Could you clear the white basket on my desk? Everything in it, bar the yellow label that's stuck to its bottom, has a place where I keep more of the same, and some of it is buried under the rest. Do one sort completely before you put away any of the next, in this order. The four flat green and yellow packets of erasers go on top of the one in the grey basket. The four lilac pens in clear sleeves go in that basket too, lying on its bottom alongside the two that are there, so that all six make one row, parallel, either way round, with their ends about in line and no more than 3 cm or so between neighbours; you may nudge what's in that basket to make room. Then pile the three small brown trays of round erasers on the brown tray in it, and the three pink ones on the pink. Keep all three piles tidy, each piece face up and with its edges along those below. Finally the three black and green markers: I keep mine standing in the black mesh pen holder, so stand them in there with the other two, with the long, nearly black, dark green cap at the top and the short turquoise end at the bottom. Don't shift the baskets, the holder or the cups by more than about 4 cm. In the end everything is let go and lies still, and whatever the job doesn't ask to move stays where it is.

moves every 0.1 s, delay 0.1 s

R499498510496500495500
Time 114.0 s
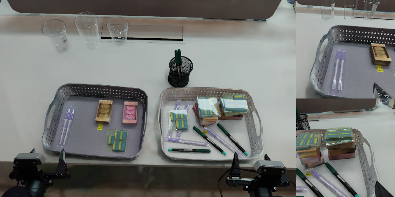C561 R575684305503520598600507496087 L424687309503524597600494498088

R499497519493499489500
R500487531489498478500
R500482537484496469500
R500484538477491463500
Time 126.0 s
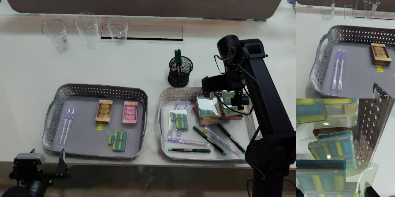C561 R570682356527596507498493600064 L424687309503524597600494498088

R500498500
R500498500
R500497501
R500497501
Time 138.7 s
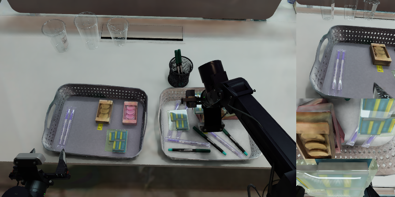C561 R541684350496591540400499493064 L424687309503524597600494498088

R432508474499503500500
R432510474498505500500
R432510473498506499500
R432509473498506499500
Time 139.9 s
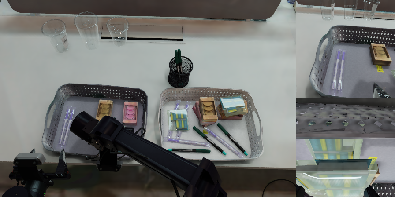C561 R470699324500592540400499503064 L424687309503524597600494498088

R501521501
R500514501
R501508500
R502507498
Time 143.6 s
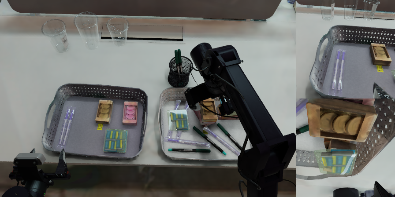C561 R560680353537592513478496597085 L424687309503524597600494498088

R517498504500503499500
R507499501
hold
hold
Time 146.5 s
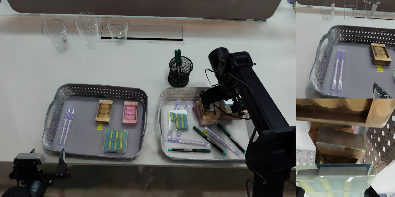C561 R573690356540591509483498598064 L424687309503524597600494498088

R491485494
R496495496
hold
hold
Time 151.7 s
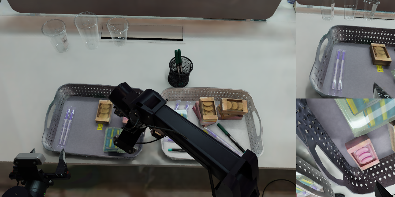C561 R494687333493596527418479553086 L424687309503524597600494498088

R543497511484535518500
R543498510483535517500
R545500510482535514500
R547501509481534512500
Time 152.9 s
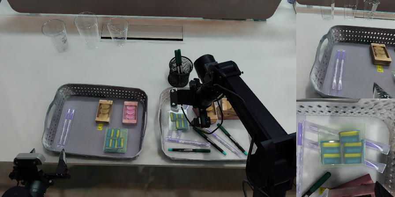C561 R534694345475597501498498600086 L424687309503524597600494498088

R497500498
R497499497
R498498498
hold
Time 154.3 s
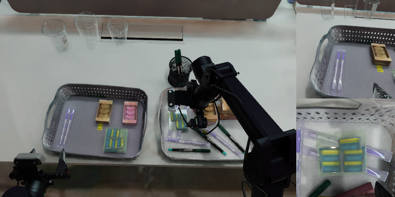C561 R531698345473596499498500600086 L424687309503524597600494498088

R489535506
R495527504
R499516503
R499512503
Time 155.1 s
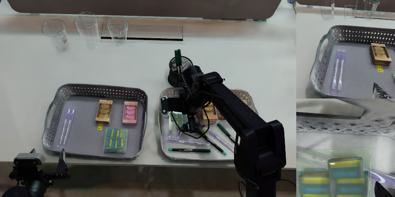C561 R527711347473596499495500600086 L424687309503524597600494498088

R499504501500500500487
R499503501500499500487
R500503500500499500487
R500503500500500499487
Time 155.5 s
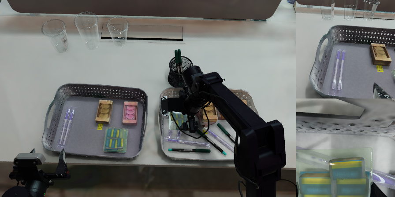C561 R527711347473596499495500600076 L424687309503524597600494498088

R500502500500500499494
R500502500500500499494
R500492500500500499494
R500482500500500499504
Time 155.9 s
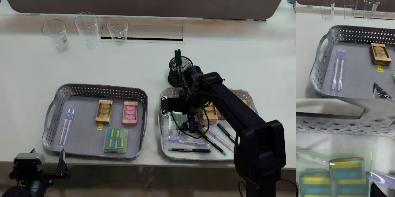C561 R527711347473596499495500600076 L424687309503524597600494498088

R498467498
R495456497
R494459495
R494466494
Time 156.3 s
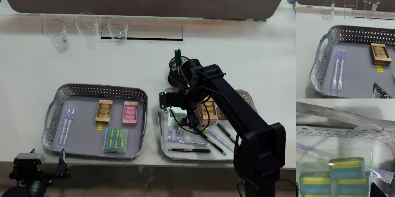C561 R525701347474596498494500600076 L424687309503524597600494498088

R498481495
R501489497
R502492499
R502492500
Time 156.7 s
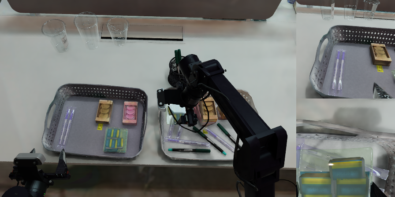C561 R524696346474596497494501600076 L424687309503524597600494498088

R502493500
R502494499
R502494500
R501496500
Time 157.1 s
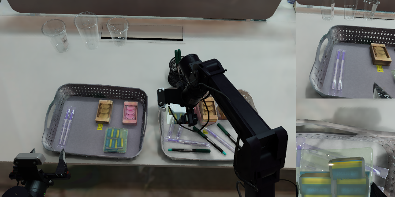C561 R524696346474597498495501600076 L424687309503524597600494498088

R501498500
hold
hold
hold
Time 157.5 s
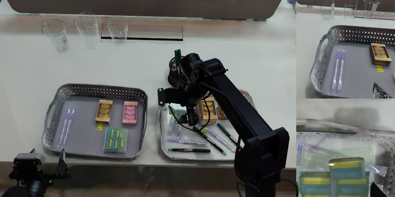C561 R524695346474597498495500600076 L424687309503524597600494498088

hold
R491494497
R482488494501500501500
R463486487501501501500
R451489481501502501500
R440494477500504501500
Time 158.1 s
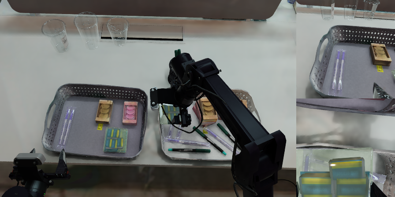C561 R515691343474596499496499600076 L424687309503524597600494498088

R437497478500505501500
R435501480501506501500
R436505479500506500500
R440508480500506501500
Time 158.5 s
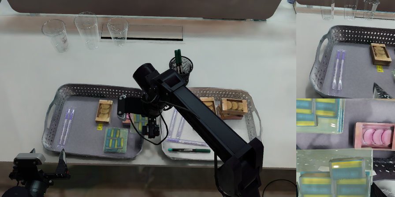C561 R491689333473596502499498600076 L424687309503524597600494498088

R445510481500505501500
R463518489499504499500
R477525494499503498500
R492526499499502498500
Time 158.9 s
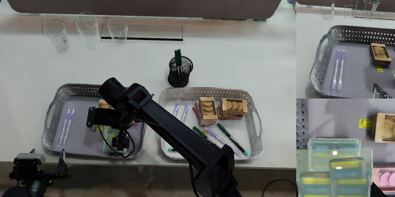C561 R473693326472596502503498600076 L424687309503524597600494498088

R497523502
R497517502
R497509503501500500500
R496502503
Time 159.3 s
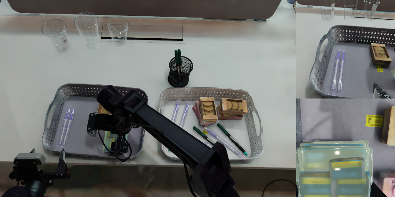C561 R472701325475597501505500600076 L424687309503524597600494498088

R497502502
R498504501500500500514
R499504501500500500511
R499504500500500500508
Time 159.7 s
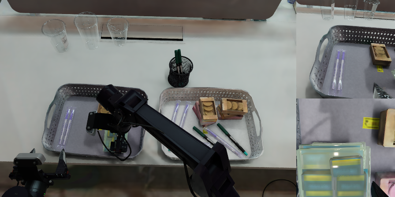C561 R472700326474597502505499600082 L424687309503524597600494498088

R499504500
R499503500
hold
hold
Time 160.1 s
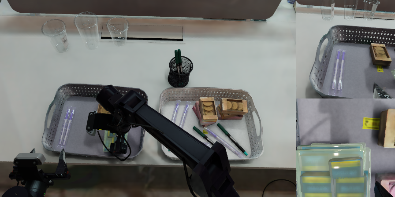C561 R472701326474597502505499600086 L424687309503524597600494498088

hold
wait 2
R500487500
R500475500
R514473497499503499500
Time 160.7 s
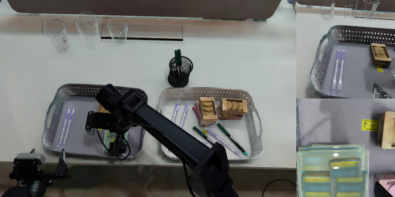C561 R471698327473596503505498600086 L424687309503524597600494498088

R528479494498506498500
R549482493499512497500 L513501502498501504494
R561480496501516498500 L525501505497503507494
R567483498502521499500 L537498509495505516487
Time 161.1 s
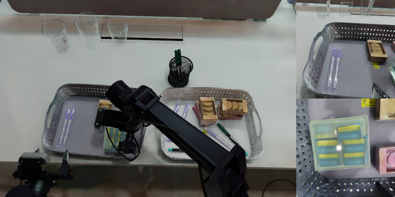C561 R484690323477597503514500599086 L429689310507528596600497494084

R567486497502523499500 L545496512493507522487
R566488496503525499500 L551494513491512527487
R565488495503527499500 L551495513489515530487
R565489495503528499500 L551499512486521530487
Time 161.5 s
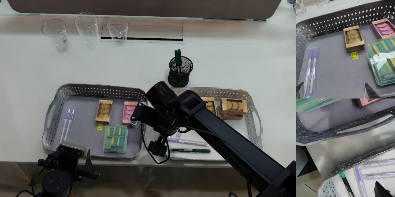C561 R510685321481597512543497590086 L448690313511544589594523477066

R565490495503529499500 L550505509482524530487
R565490495504530500500 L552507507479528526487
R565490495505530501500 L552508505476530523487
R565490494505529502500 L553509504475531519487
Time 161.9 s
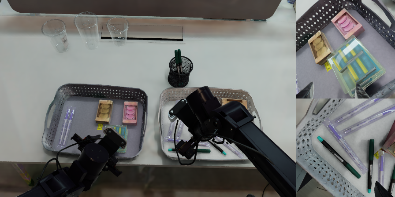C561 R535680319488597522573493568086 L469690318518567572570542442046

R565491494505529502500 L553510503474531517487
R566491494505528503500 L554509502474531513487
R566491493505527503500 L555508501474531510489
R566491493505524504500 L558507501476531508493
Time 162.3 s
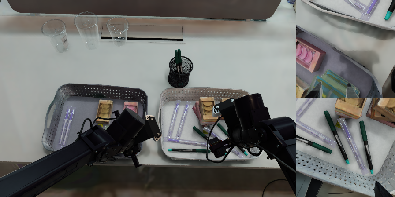C561 R561676316495594533593493535086 L492692323526589538534529411027

R565491492505522505500 L559507501478529506500
R562492492504517505500 L557508500482525504500
R559492492503513504500 L555508499485522503500
R544494494502508503500 L540509498489516502500
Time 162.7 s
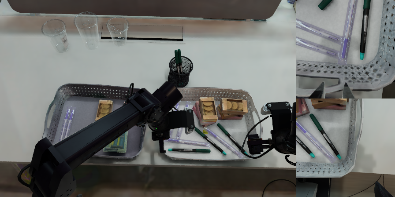C561 R587672314501592539600497504086 L517694328529595507501507400023

R531495496502504502500 L526511495492510502500
R513498498 L510505495495505501500
R503499499 L500501494497502501500
L498498495
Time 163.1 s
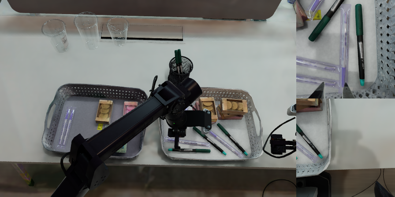C561 R598671312503591541600499497086 L527698328528596497490500401023

L498497496
L498497496
L498498496
L498498497
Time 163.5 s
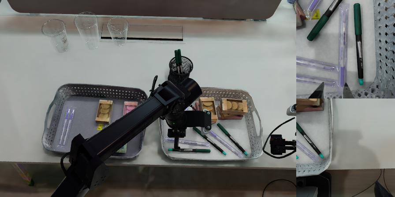C561 R598671312502591541600499497086 L527698328528596497490500401023

L499498498
L500497499
L500497499
L500498500
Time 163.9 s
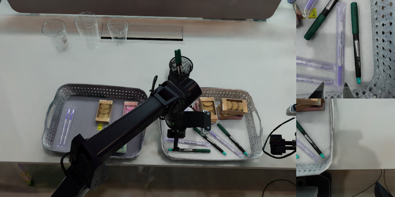C561 R597671312501591541600499498086 L527698327527596496489498401023

hold
hold
hold
L502512499500502500495
L503524498499503501495
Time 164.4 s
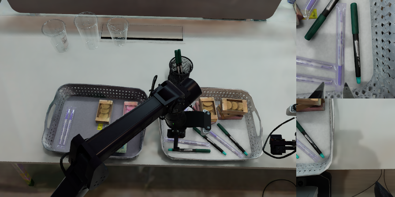C561 R597671312501591541600499498086 L527698327527596495489498401022

L504535498499504501500
L504543498499505501500
L503539499499504501500
L502529500
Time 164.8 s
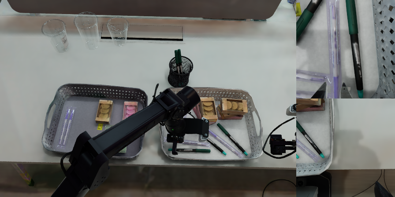C561 R597671312501591541600499498086 L527710326526596493484497401018

L502517501
L501513501
L501509500
L500507499
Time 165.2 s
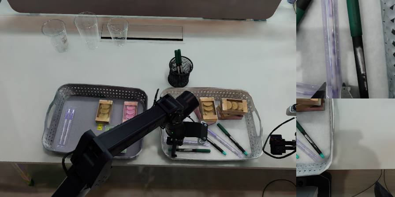C561 R597671312501591541600499498086 L528715326526596493483498402018

L499505499500500501494
L499505499500500501494
L500504499500500501490
L500503500500500500492
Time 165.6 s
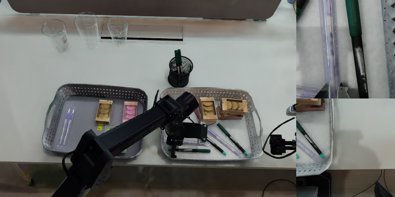C561 R597671312501591541600499498086 L528716326526596493483497402011

L499503501500499500494
L499502500500499501495
L499502500500500501495
L499489500500500501504
